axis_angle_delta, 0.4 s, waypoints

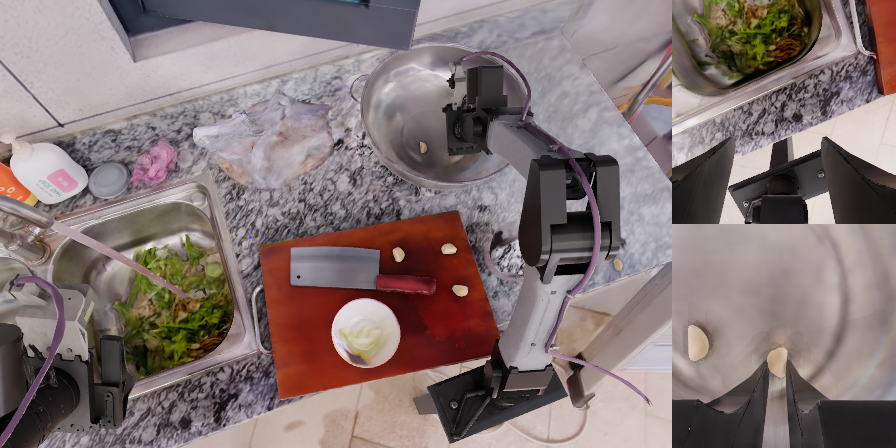R 465 -441 25, 54 -12 -83, -22 -98 0, 12. L 188 227 272, 53 -23 -82, -41 -91 -1, 64. Camera 46 -25 859, 37 -13 -92, -34 -94 0

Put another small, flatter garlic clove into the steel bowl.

right position: 0.3 -0.2 0.4; rotation: -0.41 -0.91 -0.04 0.8; gripper: 0.0
left position: 0.0 0.0 0.0; rotation: 0.35 0.66 -0.67 0.1
